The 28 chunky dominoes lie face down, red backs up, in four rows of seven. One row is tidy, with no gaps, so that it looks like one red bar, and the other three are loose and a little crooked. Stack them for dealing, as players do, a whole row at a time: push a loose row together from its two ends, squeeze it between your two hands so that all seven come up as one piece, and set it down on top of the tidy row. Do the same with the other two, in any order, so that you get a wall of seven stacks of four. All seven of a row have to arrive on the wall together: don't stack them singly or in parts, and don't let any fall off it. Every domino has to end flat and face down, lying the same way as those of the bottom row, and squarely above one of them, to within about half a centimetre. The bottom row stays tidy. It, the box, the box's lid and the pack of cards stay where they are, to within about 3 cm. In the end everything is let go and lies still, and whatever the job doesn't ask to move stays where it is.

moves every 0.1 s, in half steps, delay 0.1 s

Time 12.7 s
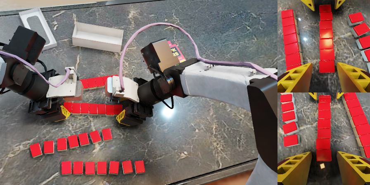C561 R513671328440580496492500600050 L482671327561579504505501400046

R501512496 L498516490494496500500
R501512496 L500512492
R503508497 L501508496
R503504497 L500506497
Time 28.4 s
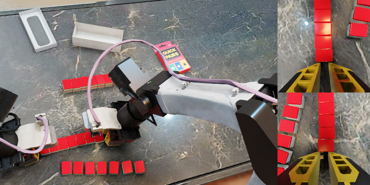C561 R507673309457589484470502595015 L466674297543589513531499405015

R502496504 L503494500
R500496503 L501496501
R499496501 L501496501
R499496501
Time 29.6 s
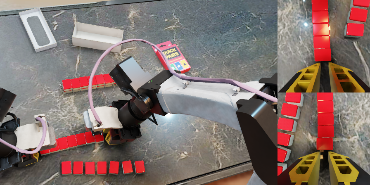C561 R507673310457589485469502595015 L466673296544589512529499404015

hold
hold
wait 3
R499498501500502500539 L499500501500498500535
R497500506500502500539 L499500504500498500535
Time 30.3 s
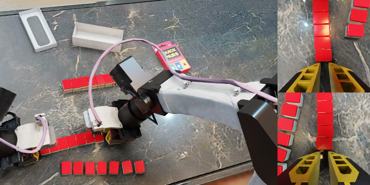C561 R507673310457589485470501595033 L466673297545589513529499404031

R497500506500500500520 L499500504500500500519
R497500506 L499502504
R489498503498500509500 L506502505503498494500
R483500498495500514500 L513504504502498489500
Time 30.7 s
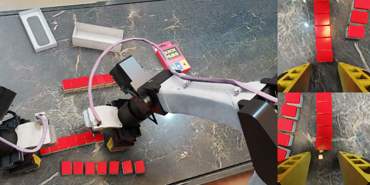C561 R507673310456589486470501595053 L467672297545588513529500404050

R478500494492500517500 L517504505505498483500
R482502490491500516500 L516506501502498483500
R484506485488500516500 L514510496501498484500
R485508484487500518500 L514510499502498483500
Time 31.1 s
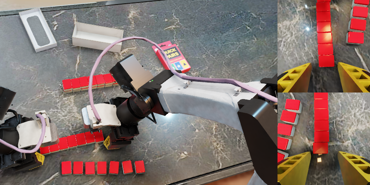C561 R504672311451586486469498595053 L469671299551585516529501404050

R484508482485500519500 L515510498502498480500
R485508484487500515500 L511512497501496484500
R491508486488500511500 L507512495498496490500
R495510487489500506500 L503512494497498494500
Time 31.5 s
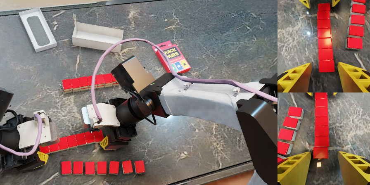C561 R502671310445582484469498595053 L471671300557580519529502404050

R499514486490500502500 L501514493496498496500
R502516486490500502500 L498516490494498497500
R505516486489500501500 L498518490493498499500
R504516487490500499500 L495516490494498500500
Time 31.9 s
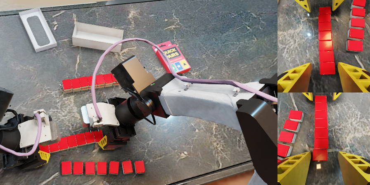C561 R501671310443580483469498595053 L472671300558579519529501404050

R502514491493500499500 L497510494
R503510494 L497504497
R503506497
hold
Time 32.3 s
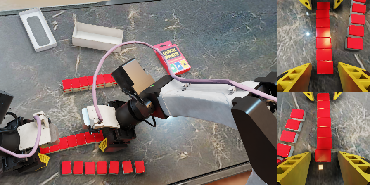C561 R501672309443580480469501595053 L471672299558579518530500405050

hold
hold
R500500500501500499467 L500500500500500500470
R500500500501500499467 L500500500500500500470
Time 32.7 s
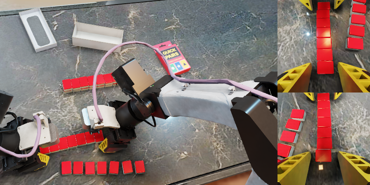C561 R501672309443580480469502595045 L471672299558579518530500405043

R500500500500500500483 L500500500500500500484
R500500500500500500493 L500500500500500500493
R500500500501500499493 L500500500500500500492
R500500500500500500493 L500500500500500500492
R483488498500496508490 L516484512507504493490
R464474495502492518490 L531468523513508485490
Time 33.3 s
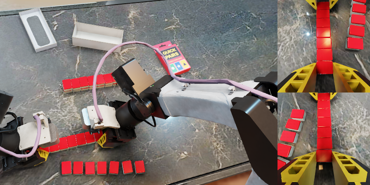C561 R501672309443580480469502595028 L471672299558579518530500405028

R453464492501488525490 L543456530520510481490
R441454490503486532490 L553444537526514475490
R443454492502486531490 L549444539526512475490
R443454492502486531490 L549444539526512475490
R442432496505486534490 L553424543527512473490
R441408503506486535490 L558402550531514472490
R450390514506486535490 L565390562528514475490
R460372526506486535490 L572380573527514476490
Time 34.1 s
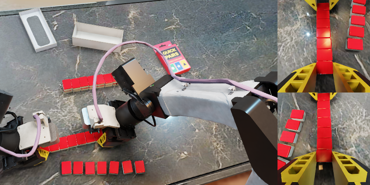C561 R501672309443580480470502595028 L472671300558579518530500405028

R458382519507486536490 L568392567526514475490
R466402523503484532490 L574402573523514478490
R473424524496482529490 L582412577520516481490
R481428542494484527490 L591414593520518481490
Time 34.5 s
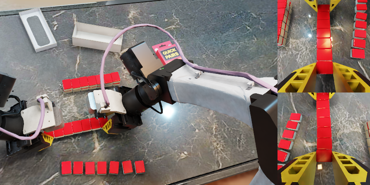C561 R504664316442580483472500596028 L474664307559578520530502405028

R483436549494484527490 L594416602522518479490
R478446545494482527490 L591426596521518476490
R473452535494482527490 L585430588520520475490
R468456520493482529490 L579434571520520475490
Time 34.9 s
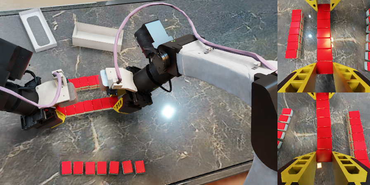C561 R510661329442580484473500596028 L480661320559578520530502405028

R461460510493482529490 L573436563520520475490
R455460505493484529490 L568440556520520475490
R452462502493484529490 L565442553520520475490
R450462498493484529490 L563442549521520473490
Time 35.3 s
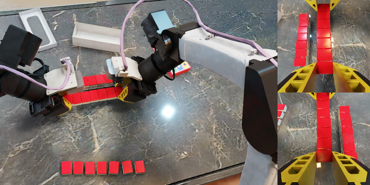C561 R512661337442580483473500596028 L482661328559579519529501404028

R449460494493484529490 L563440544521520473490
R447460490494486527490 L561438539521520473490
R446460489494486527490 L561440539521520473490
R444462490494486527490 L560440538521520473490
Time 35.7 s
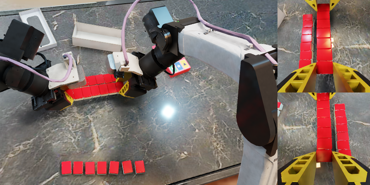C561 R512662339442580483473500596028 L482662330559579519529501404028

R443464492494486527490 L559442540521520473490
R443464486494486527490 L560442535520520475490
R445462480494486527490 L561440531521520473490
R445460477494486527490 L561438525521520473490
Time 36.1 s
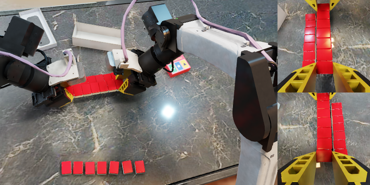C561 R512662342442580483473500596028 L482662333559579518528501404028

R446458476494486527490 L561438525521518473490
R445460474494486527490 L561438525523518475490
R444460476494486527490 L561438525523518475490
R445460477494486527490 L561438525523518475490
R445460477494486527490 L561438525523518475490
R445460474494486527490 L561438525523518475490
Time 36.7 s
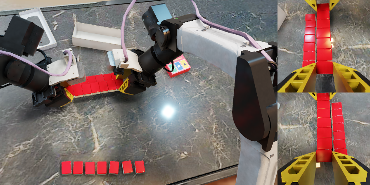C561 R512662342442580483472500596028 L482662333559579518528500404028

R438458479494486530490 L564434531524520473490
R433456482493484531490 L567428539527522470490
R427458494493484531490 L562432551527522470490
R425460499493486531490 L559436557526522472490
R426460492493486531490 L562436551524522470490
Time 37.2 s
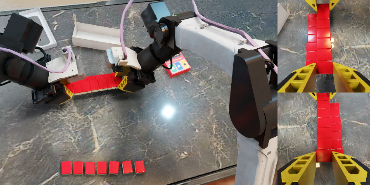C561 R511663345442580483472500596028 L481663336559579519529501404028

R428462484492486530490 L564438542524524470490
R428462481492484530490 L566438538524524470490
R428462481492484530490 L566438541524524470490
R428464481492484530490 L566438541524522470490
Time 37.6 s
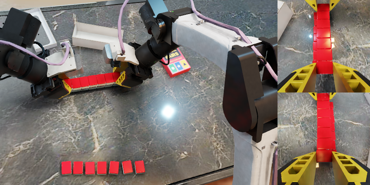C561 R510663348441579484472499596028 L480664339559578518529501404028

R431462478490484532490 L568436535524524470490
R431462475490484532490 L570438533523522472490
R431464475492484530490 L568440535523524472490
R432462474492484530490 L569438531524524470490
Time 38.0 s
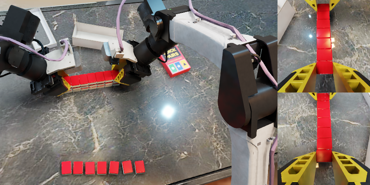C561 R509665350441579484472499596028 L479664341559579518528501404028

R432460471492484530490 L569436528524522470490
R433458467492484530490 L571434523524522470490
R435458465492484530490 L572434522524522470490
R435458465492484530490 L572434522524522470490
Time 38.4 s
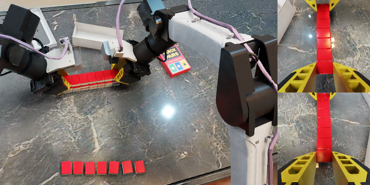C561 R509665351441579484472500596028 L479665342559579518528501404028

R435458465492484530490 L572434522524522470490
R435456465492484530490 L572434522524522470490
R435458465492484530490 L572434522524522470490
R438470468493486529490 L567448518521522473490
R443482470493486526490 L563462511520520475490
R456494474493490520490 L548478506515516481490
R470504476492492512490 L535494500506514487490
R475502477492492512490 L533494500505512488490
R476504479492494509490 L528494499504512490490
R476504479493494510529 L530492500505512491528
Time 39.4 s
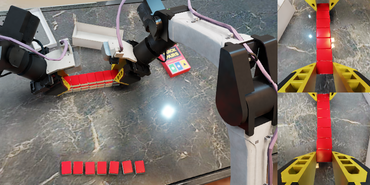C561 R509666351441579483472500596028 L479666342559578518528501404028

R476504479493494510529 L531492498505512491528
R479502481493494507519 L527494500504510493519
R485502487496494504500 L520496499504508496500
R490500491497496503500 L517498499503508497500
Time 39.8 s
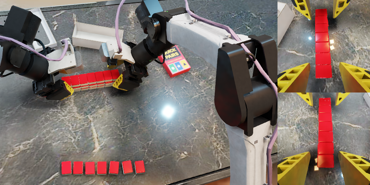C561 R507666350439577482471500596056 L481665342563576517526500403055

R490498491 L514500499504506498500
R506470503500500497500 L494476500502500504500
R525442514505504491500 L472448501499494510500
R535434497507506490500 L468440485498494511500
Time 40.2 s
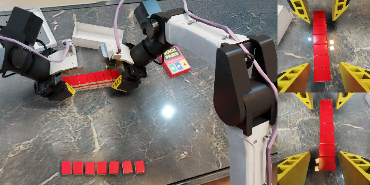C561 R506665349439576480470501596056 L482665341563576516524500403055

R541436472507508490500 L476432467501498511500
R551446444506510487500 L479442446502502513500
R553456432506512487500 L482462430501504514500
R549466434509512487500 L480484417497504516500
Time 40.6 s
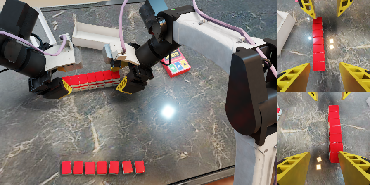C561 R511658340441578480472504596056 L480656336561578516524501403055

R547476440512514487490 L486494412497506516490
R542480438512514487490 L486494414498506514490
R539482439514512488494 L486490420501506514494
R539484439514512488489 L486492423501506514489
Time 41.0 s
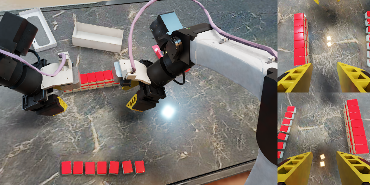C561 R518657327444581482477505597046 L480656323558581511519499402046

R541488440514514488489 L488494421501506514489
R541490440512514489494 L485498421501506514494
R541494440512514489489 L483502420499504516489
R541496440512514489489 L485504421499504516489
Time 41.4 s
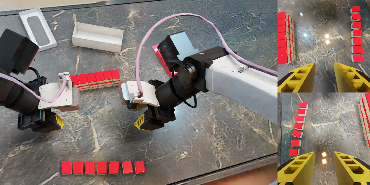C561 R524656314447583486481505598030 L480656311555583507514500401030

R539498439511514488495 L485504421498504514494
R538502440511514488489 L485508424498502514489
R536504449511514488489 L481510432498500514489
R533506457511514488494 L481510440499498513494
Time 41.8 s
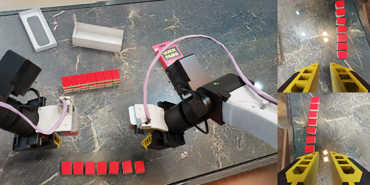C561 R528656302449585488484505599017 L481657300553585504508500400017

R531504469511514491500 L482508451498496511500
R525504482510512492500 L483506465499496510500
R522506488510510492500 L483508474499494510500
R518508492510510492500 L483512477499494510500
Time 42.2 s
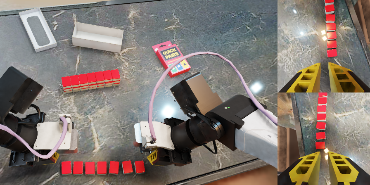C561 R532657295451587490488504599014 L480658293550586502506499400014

R518510492510508492500 L485512478500496508500
R515508495508508494500 L486510482502496507500
R514506499510508495500 L488506486502496507500
R513506501510508495500 L488506489503494506500
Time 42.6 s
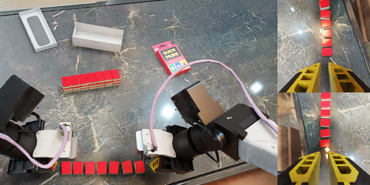C561 R534659291453588490490505599014 L480660289548588500504498400014

R513506498510508495500 L488506489503494506500
R511504502511506497500 L487506491503494506500
R509502508511506497500 L490500496503494506500
R508498512511506497500 L490498502504494504500
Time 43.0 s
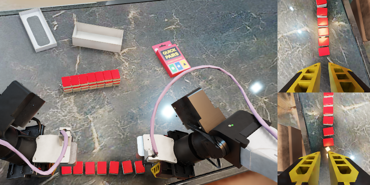C561 R535660289454588491491505599014 L480661287548588500504497400014

R506498514511504497500 L490498502504494504500
R506498514511504497500 L490498502504494504500
R506498514510504498500 L489498501504494504500
R505498510508504497500 L492498500503496503500
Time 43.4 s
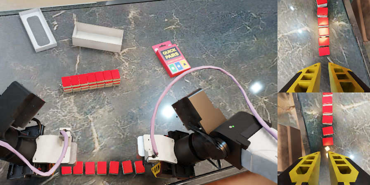C561 R535660290454589494492503600014 L479661287547588501505499400014

R505500507 L493500499
R502500504 L496502499
L497502497
hold
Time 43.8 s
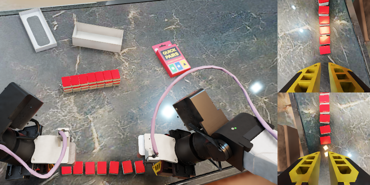C561 R536660291455589496493501600014 L478661288546589503506500400014

hold
hold
R499518501 L500518497
R499534501 L501534499
R500544503 L503542500
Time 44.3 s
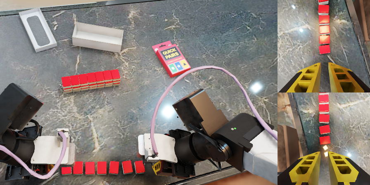C561 R536661291455589497493501600014 L478662287546589503507499400014

R499532504 L506532505
R495524509 L509526508
R493520510 L510522509
R497524506 L509524508
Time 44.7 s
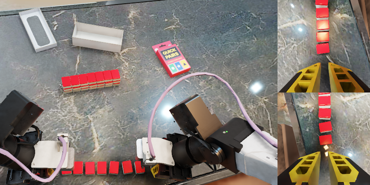C561 R536667290456590496493501600014 L478667286546589502507499400014

R499522504 L506526505
R499520504 L507524507
R499520504 L506522505
R499520504 L506522505
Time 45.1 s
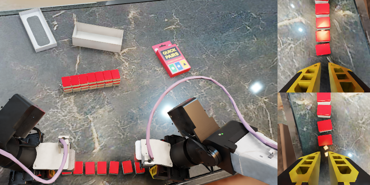C561 R536670291456590496493501600014 L478670287546589502507499400014

R499516504 L506518505
R499510504 L506512505
R500504503 L504508504
L504506504
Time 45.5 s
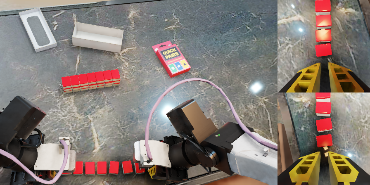C561 R535672291455589496493501600014 L478672287546589503507499400014

R501504499 L503506503
R501504499 L504506501
L503506500
hold
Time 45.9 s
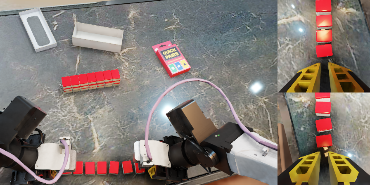C561 R535672291455589496493501600014 L479672287546589502506499400014

hold
hold
hold
hold
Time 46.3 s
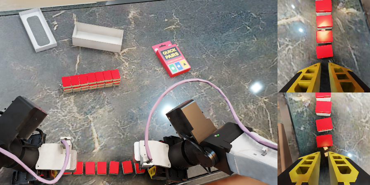C561 R535672291456589496493501600014 L479672287546589503506500400014

R489500498 L511500499
R476500497 L524500500
R466500499 L533500503
R460498502 L539494511
R459494509503506503500 L538492515
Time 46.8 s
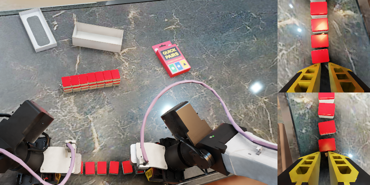C561 R533673290456589494491502600014 L482674286546589501505498400014

R464494510503506500500 L535492515
R471494511503506500500 L529494516503494500500
R474494511503506500500 L525494514
R481494512504506498500 L518494513
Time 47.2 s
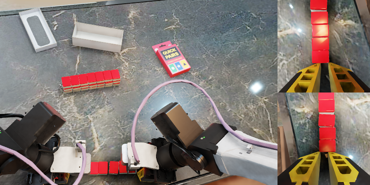C561 R528673289454589494492503600014 L487674286546589501506498400014

R485496511504506498500 L512494514
R486494512 L511494512
R492494512 L505494513
R498496511 L499494513
